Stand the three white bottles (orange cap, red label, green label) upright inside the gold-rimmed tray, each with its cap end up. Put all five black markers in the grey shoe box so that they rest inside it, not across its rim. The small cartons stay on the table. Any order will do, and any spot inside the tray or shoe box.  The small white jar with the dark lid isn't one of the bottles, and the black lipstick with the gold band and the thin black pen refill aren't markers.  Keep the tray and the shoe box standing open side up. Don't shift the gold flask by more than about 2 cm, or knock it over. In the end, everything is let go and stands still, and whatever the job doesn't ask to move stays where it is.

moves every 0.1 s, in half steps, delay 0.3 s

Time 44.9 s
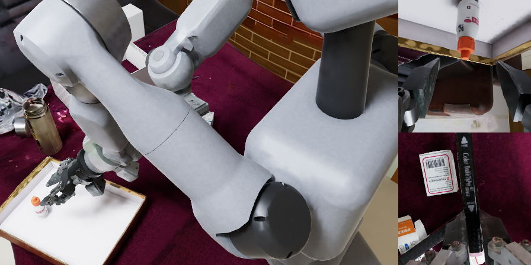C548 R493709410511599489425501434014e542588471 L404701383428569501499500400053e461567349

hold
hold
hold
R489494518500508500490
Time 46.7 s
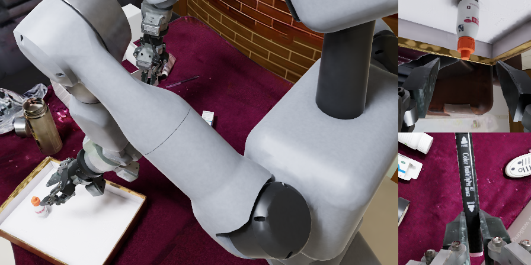C548 R461687469480598493404482520014e562587480 L404701383428569501499500400053e461567349

R431506624500552513490
R434526621499552511490
R436538618501550510490
R446562604501548510490
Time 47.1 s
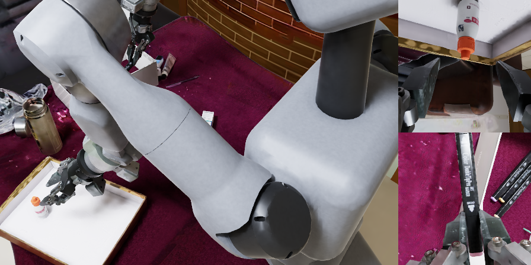C548 R450686490472596501417475549014e558591481 L404701383428569501499500400053e461567349

R452576590499548511490
R465590566499544509490
R473594551500540506490
R484594528499528504490
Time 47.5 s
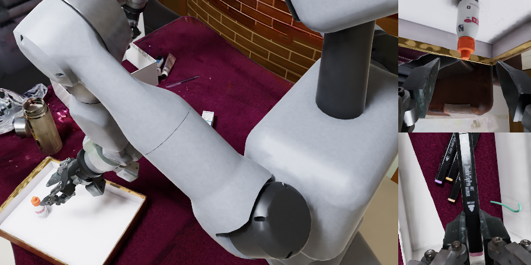C548 R437694512467593513441469575014e549601480 L404701383428569501499500400053e461567349

R490592514499518503490
R497578505498508501490e475532489
R498566501e477520489
R503540508
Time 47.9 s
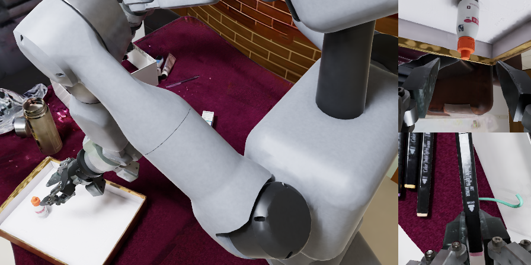C548 R432711522466592521463466586014e541614479 L404701383428569501499500400053e461567349

R504524505
R501510502
R498504501
hold
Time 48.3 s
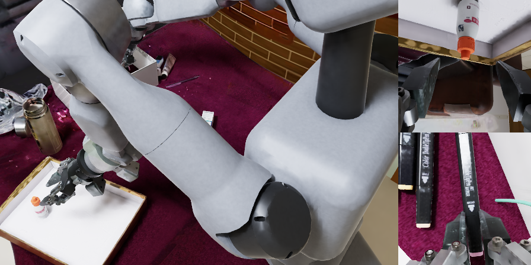C548 R432721522467592521465467587014e538619478 L404701383428569501499500400053e461567349

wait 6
R500500500500500500514
R500500500500500500514
R500500500500500500512
hold
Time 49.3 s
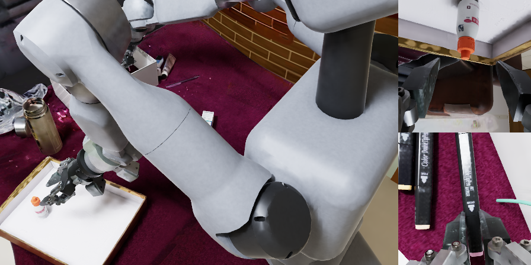C548 R432722522467592521465467587015e538620478 L404701383428569501499500400053e461567349

hold
hold
hold
R502484499
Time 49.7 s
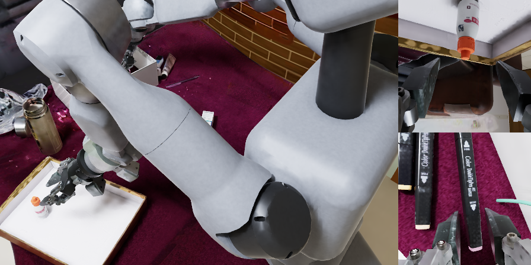C548 R432722522467592521465467587027e538620478 L404701383428569501499500400053e461567349

R504468499
R511428494
R518400490
R521382487
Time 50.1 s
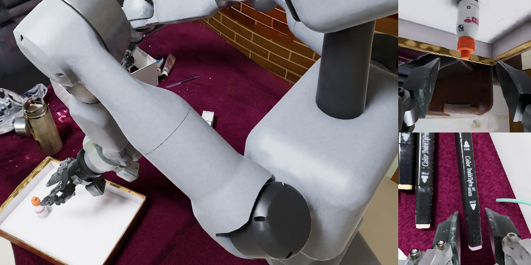C548 R432721522467592521465467587027e539618478 L404701383428569501499500400053e461567349

R523384482e537402498
R518414486e524416490
R516440499
R509474497
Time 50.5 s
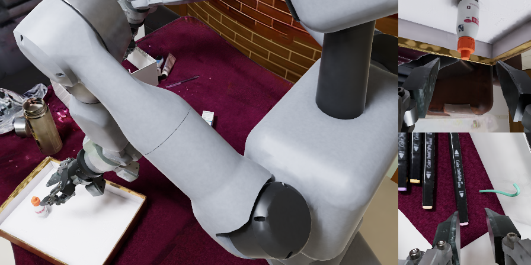C548 R436703519467592521465468588027e545607480 L404701383428569501499500400053e461567349

R505492496
R504500499
R503500497
hold
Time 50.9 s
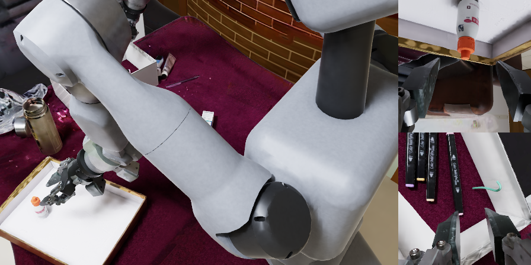C548 R438693518466592522465466587027e548597479 L404701383428569501499500400053e461567349

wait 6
R510496486500498500500
R518494473497494499500
R537490439496484495500
R554490415495478491500e539434489
R568494393492474490500e542424482
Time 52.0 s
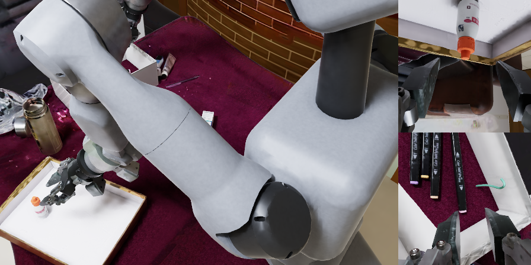C548 R440693516467592521464467587027e550595479 L404701383428569501499500400053e461567349

R577496395496472489500
R581504387494472489506
R580508383494472489506
R580512383494472489506e530446475
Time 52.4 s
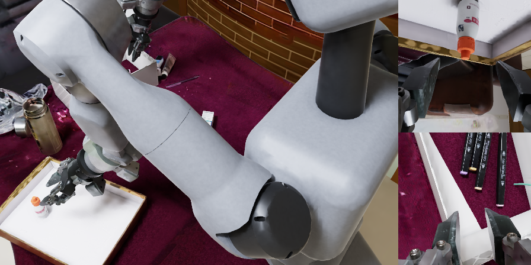C548 R450691499469594512449474582027e557585478 L404701383428569501499500400053e461567349

R577514382492472490500e519444468
R579514390496472489500
R579516388494472487500
R578518386492470488500
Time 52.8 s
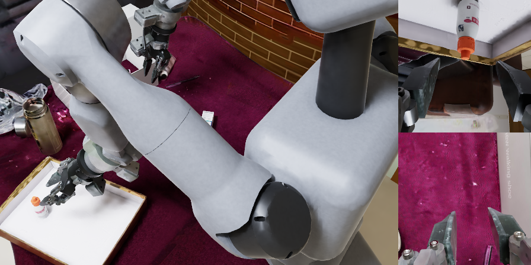C548 R466693476475597501433482572033e565577476 L404701383428569501499500400053e461567349

R576520386492470490500e503470476
R573520390494472489500e495468472
R572522398496474489500
R561522410495478491500
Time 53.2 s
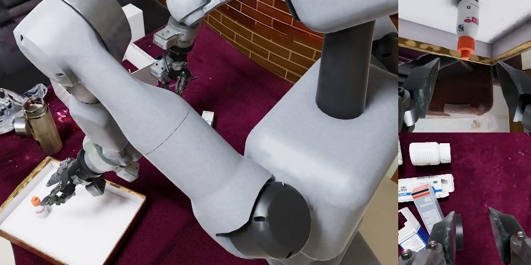C548 R483697450484598491417492556034e568571472 L404701383428569501499500400053e461567349

R553520419496480493500
R534516444497486497500e480484479
R524512463497490497500e480482477
R511506490
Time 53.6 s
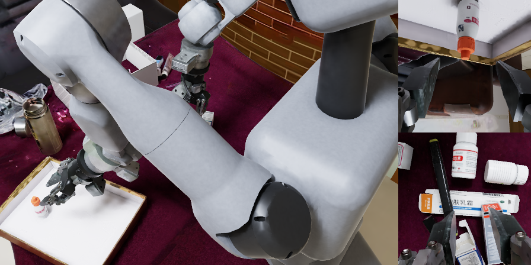C548 R495700434492599486410499544034e567567469 L404701383428569501499500400053e461567349

R503502497
hold
hold
hold
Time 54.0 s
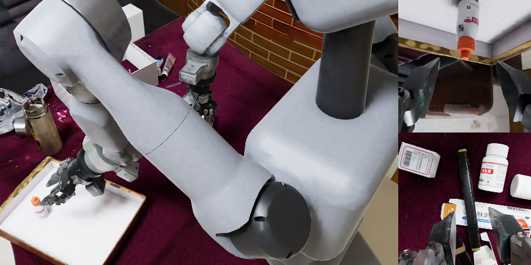C548 R499702428495599484408501539034e564565466 L404701383428569501499500400053e461567349

hold
R501514504
R503528509500498500500
R509554514500496500495
R510572518500496500495
R511570513
R507558508
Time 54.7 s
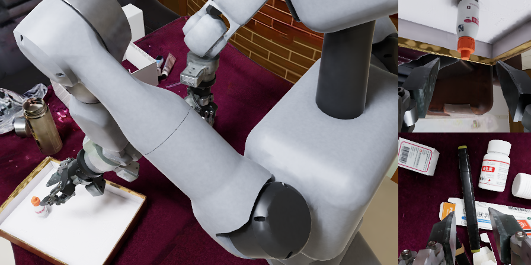C548 R499705429494599485407500537033e563567467 L404701383428569501499500400053e461567349

R502536506
R501522504
R497510503502500499471
R496506501502500499471
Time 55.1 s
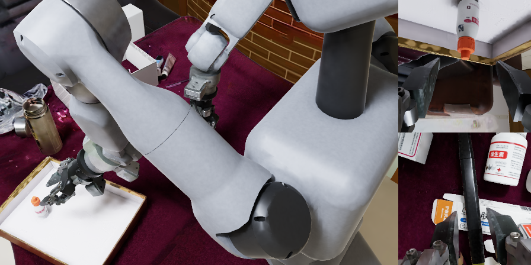C548 R500717431495599484407501536030e558573470 L404701383428569501499500400053e461567349

R496502501500502500481
R497502503501502502487
R497502503501500502487
R501502502500500500487
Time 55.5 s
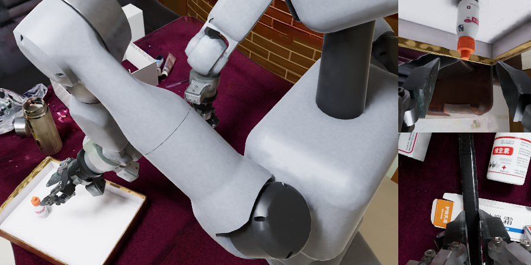C548 R501719431495599485407501536014e556574470 L404701383428569501499500400053e461567349

R500500500
hold
hold
hold
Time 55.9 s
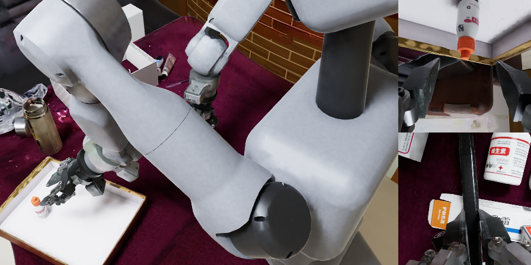C548 R500719431495599485407500536014e556574470 L404701383428569501499500400053e461567349

hold
R498494501
R498488501
R497466499
R497450497
R494440496
R494440496
R495452497
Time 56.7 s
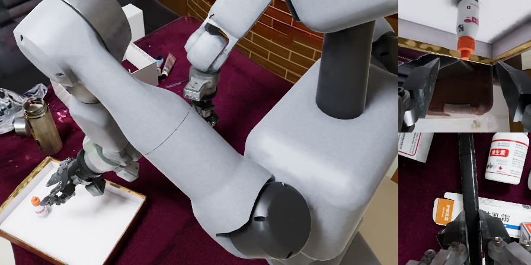C548 R501715431495599485407501536014e558572469 L404701383428569501499500400053e461567349

R497466497
R499484498
R500494500
hold
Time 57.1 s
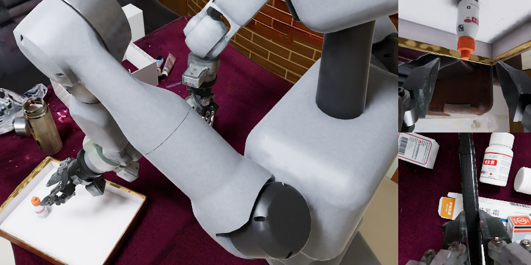C548 R500705430495599485407501536014e563567467 L404701383428569501499500400053e461567349

hold
R491496511501502502490
R482494521
R457486550500508506490
R439480571501512510490
R421472593502516512490
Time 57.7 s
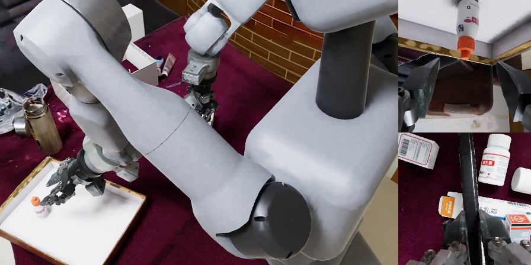C548 R499704431495599485407500537014e565566467 L404701383428569501499500400053e461567349

R414468602502516512490
R408466610502516514490
R410468610501516515490e500530525
R410472610501518515490e494536527
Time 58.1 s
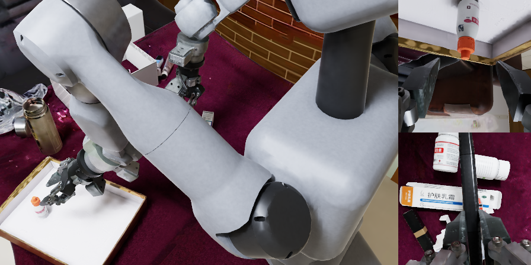C548 R487699445487598486410495543014e566567468 L404701383428569501499500400053e461567349

R409474608501518515490
R409478606502516514490
R407482608502516514490
R409490608502516514490
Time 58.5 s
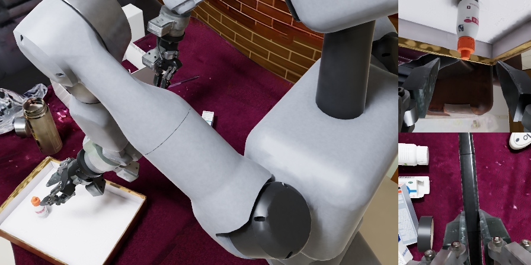C548 R467692468476596489417485554014e563573472 L404701383428569501499500400053e461567349

R410498610502518514490
R410514605502516512490e449568519
R412528603502516512490e442580517
R421548591500516513490
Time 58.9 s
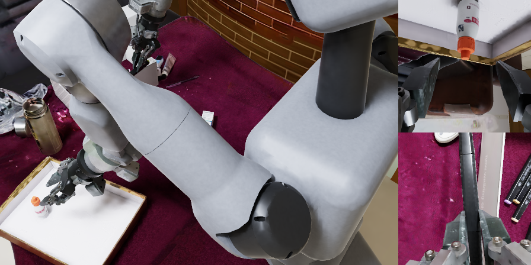C548 R452690487466594493425477562014e557579474 L404701383428569501499500400053e461567349

R430560582500514513490
R447574564501512510490
R460582551501512508490
R476582529500508506490
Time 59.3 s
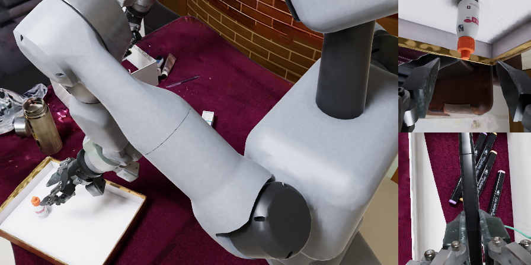C548 R435695506458591498434471569014e546593476 L404701383428569501499500400053e461567349

R487580517501506504490
R496564506
R497550499
R496528501
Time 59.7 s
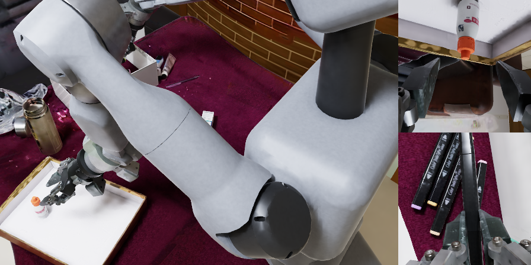C548 R428710515453588502440467573014e539607477 L404701383428569501499500400053e461567349

R496516501
R496504499
hold
hold
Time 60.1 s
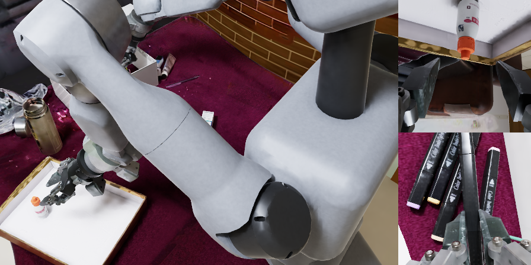C548 R428719515453588502441467574014e537613477 L404701383428569501499500400053e461567349

hold
R497500499500500500514
R499500498500500500514
R500500500500500500512
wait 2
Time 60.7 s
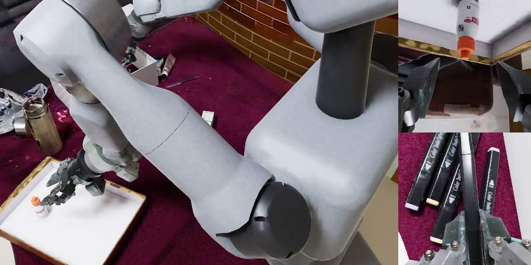C548 R428719515453588502441467574019e537613477 L404701383428569501499500400053e461567349

hold
hold
R503484501
R503468501
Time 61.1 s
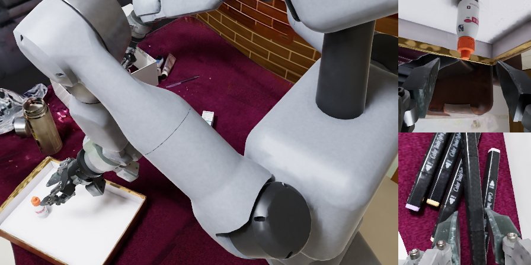C548 R428719515453588502441467574027e537613477 L404701383428569501499500400053e461567349

R513430502
R523402501
R532384502
R536384501
R529416499
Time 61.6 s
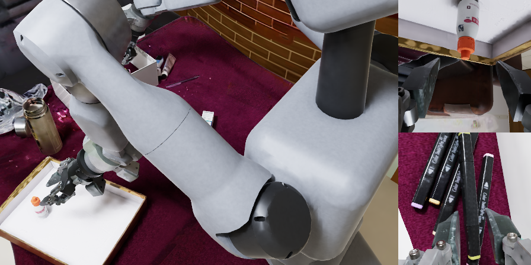C548 R430708515453588502441467574027e542605478 L404701383428569501499500400053e461567349

R519444500
R512478498
R506492500
R504500501
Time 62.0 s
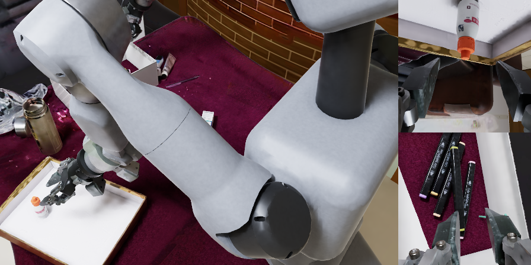C548 R435691515452588502441466574027e549594478 L404701383428569501499500400053e461567349

R504502501
R504502501
hold
hold
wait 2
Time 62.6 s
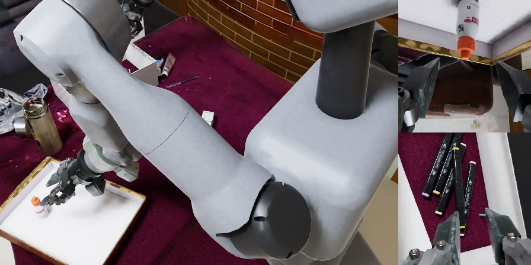C548 R436690514453588502441467574027e550593478 L404701383428569501499500400053e461567349

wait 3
L515500506503496491500
L529500511507492483500
L554496529517486469500
L578498538523478455500e474496403
L585494546527476449500e471506398
L588494551529476448500
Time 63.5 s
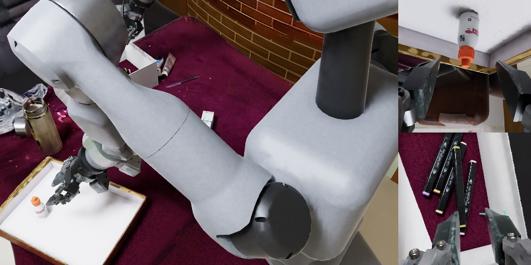C548 R436690515453588502441467574027e551593478 L409702384435576500504503400053e460566344

L588494549527474449500
L587494547527474447500
L587496547527474447500
L588498545527474447500
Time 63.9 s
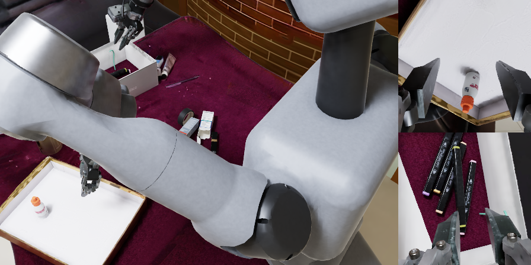C548 R436690515453588502441467574027e551593478 L431703392471595508528516406053e453569324

L590498544527474447500
L590498542527474447500
L592500541526476445500
L591500540526474445500
